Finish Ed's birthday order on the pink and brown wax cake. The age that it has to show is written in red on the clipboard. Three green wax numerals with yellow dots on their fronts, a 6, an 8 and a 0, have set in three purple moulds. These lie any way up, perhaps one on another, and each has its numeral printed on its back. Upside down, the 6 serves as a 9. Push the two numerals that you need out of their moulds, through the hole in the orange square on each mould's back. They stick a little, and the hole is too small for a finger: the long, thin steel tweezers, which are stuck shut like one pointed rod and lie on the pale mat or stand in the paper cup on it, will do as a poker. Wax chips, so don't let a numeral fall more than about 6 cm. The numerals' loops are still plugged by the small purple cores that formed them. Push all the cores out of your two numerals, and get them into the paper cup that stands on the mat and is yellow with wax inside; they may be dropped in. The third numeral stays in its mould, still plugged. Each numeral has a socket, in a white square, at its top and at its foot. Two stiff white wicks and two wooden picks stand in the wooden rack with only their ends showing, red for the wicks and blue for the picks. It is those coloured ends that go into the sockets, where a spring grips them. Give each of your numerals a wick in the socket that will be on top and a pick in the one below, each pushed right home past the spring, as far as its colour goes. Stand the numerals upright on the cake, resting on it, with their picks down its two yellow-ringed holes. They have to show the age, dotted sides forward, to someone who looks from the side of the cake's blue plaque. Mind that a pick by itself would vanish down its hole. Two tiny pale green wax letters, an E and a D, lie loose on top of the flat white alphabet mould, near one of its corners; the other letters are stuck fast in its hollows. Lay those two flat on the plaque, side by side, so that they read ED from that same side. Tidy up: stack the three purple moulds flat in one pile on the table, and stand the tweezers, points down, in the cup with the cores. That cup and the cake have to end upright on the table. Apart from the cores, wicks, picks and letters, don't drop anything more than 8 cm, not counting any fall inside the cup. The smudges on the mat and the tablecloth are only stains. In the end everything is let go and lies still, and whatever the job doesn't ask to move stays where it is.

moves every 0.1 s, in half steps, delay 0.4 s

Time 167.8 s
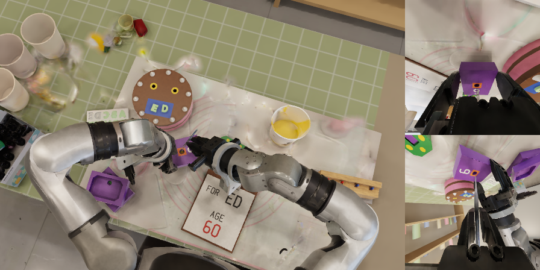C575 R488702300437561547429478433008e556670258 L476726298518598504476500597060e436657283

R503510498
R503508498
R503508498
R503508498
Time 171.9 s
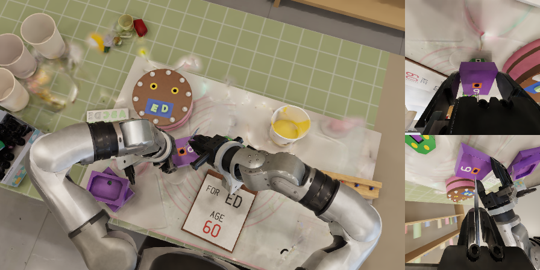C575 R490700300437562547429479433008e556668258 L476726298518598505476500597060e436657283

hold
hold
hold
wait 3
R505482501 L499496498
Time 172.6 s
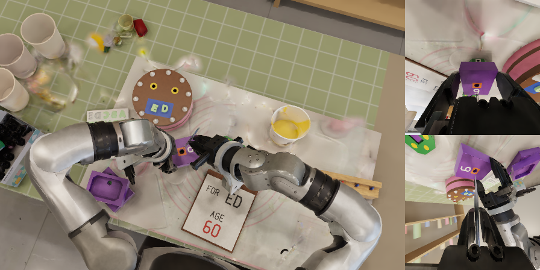C575 R489700300437562547429478433008e556667258 L476726298518598505476500597060e436656283

R511464503 L499490498
R508470502 L480478489492488509490
R502488499 L459470477483476519490
L429468461471456533490
L408470449463442544490
L411470443464434549490
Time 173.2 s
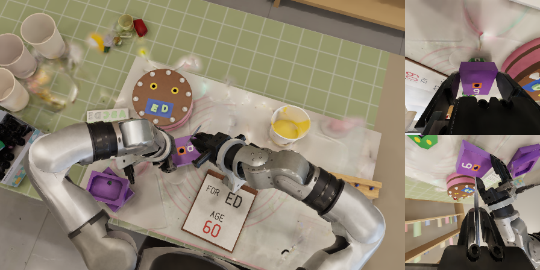C575 R491695300437562547429479433008e556665258 L475724298518598505475500597060e436655282

L425466442468434549490
L447464445477434544490
L458464448484434544490
L469470455493436539490
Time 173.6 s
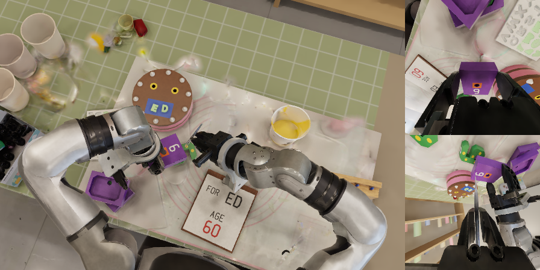C575 R491695300437562547429478433008e557665258 L462717293496600493447503585060e437650281

L475476461497438534490e505480488
L480478465504434535490e477502488
L486474469509432536490
L490476471517426541490
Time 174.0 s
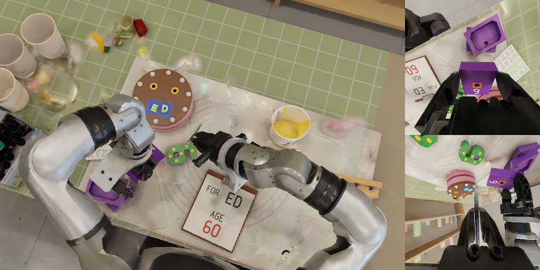C575 R491695300437562547429478433008e557665258 L456709286474595483419488558060e439642278

L491482473523422540490
L490496475527420535490
L490504478531420533490
L490514478533420529490e496506500
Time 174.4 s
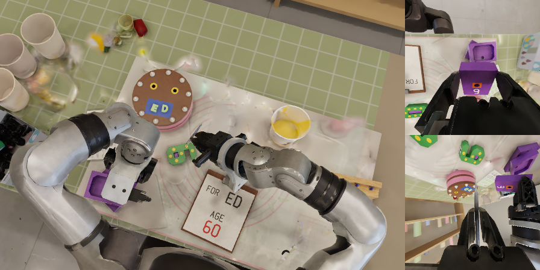C575 R491695300437562547429478433008e557665258 L454705282465591480408470527060e438640276

L488518479537422525490e497510506
L491522480540424516490
L488522484540426514490
L485526486540422509490
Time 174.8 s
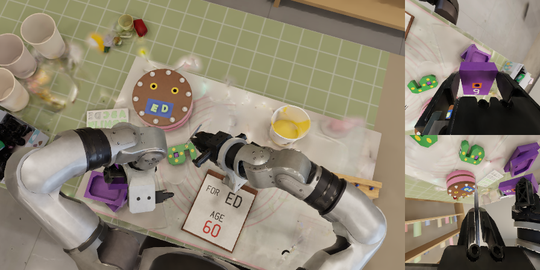C575 R491695300437562547429478433008e556665258 L454705278458588479416453471060e438638274

L481526488541418504490e487530514
L478522494542416497490e466542506
L479516503545418490490
L479510512543430491490
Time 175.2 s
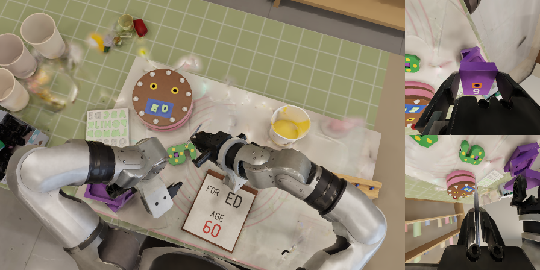C575 R491695300437562547429478433008e557665258 L454709277462591483437461433060e437640275

L478510506534436492490
L480508502524454493490
L486506499516464495490
L489506497508480498490
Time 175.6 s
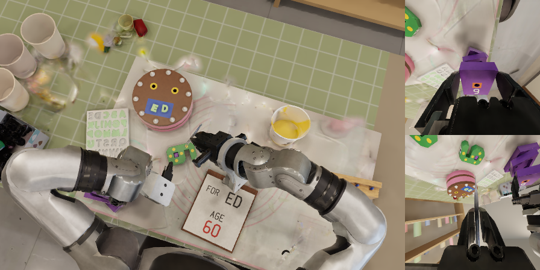C575 R491695300437562547429478433008e557665258 L452713278475597492476486404060e432645275

L492506493503486501490
L494504494498492501490e501492497
L493504492497496502490e504490500
L493504492495498503490
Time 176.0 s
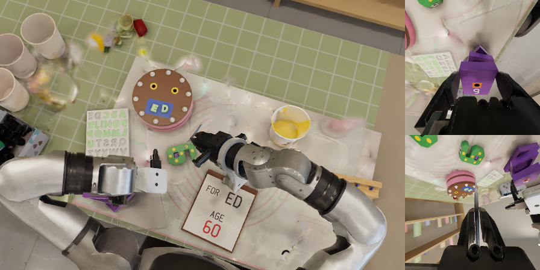C575 R491695300437562547429478433008e557665258 L450714279481598501498501400060e428648272

L492508491493498504490
L494504494
L495504496
L493504495
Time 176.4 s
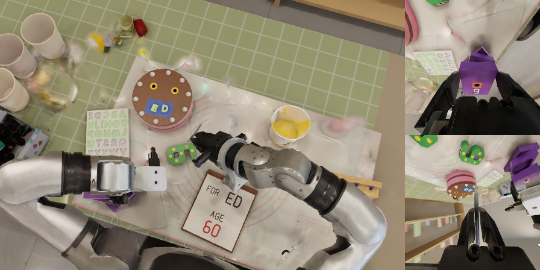C575 R491695300437562547429478433008e557665258 L450714279482598502502502400060e428647272

L494504497
L494504497
L495504496
L495504496
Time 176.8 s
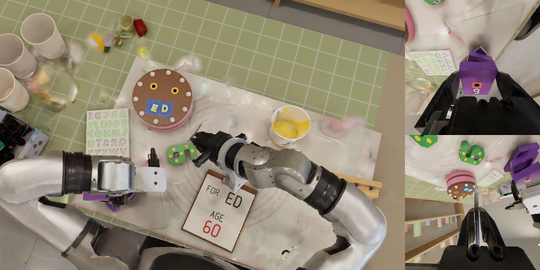C575 R491695300437562547429478433008e557665258 L450714279482598501501501400060e428647272

L494504494
L494504494
L493504492
L493504492
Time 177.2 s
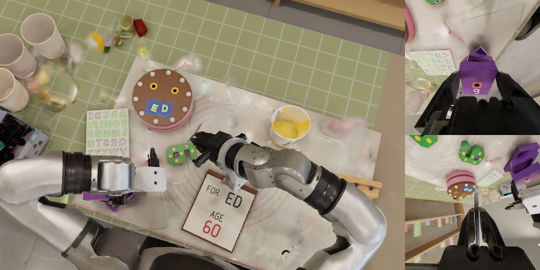C575 R491695300437562547429478433008e557665258 L450714279482598501501502400060e428647272

L493504492
L493504492
L493504492
L494502494
L496500498
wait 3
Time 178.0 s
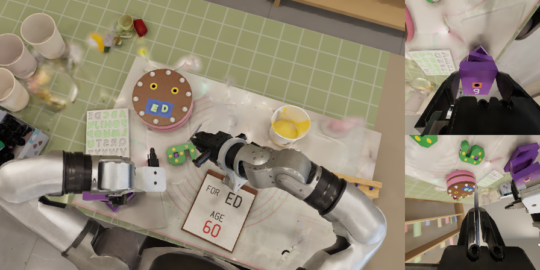C575 R491695300437562547429478433008e557665258 L450714279481598500502501400060e428647272

hold
L498512501
L498520501
L501522502
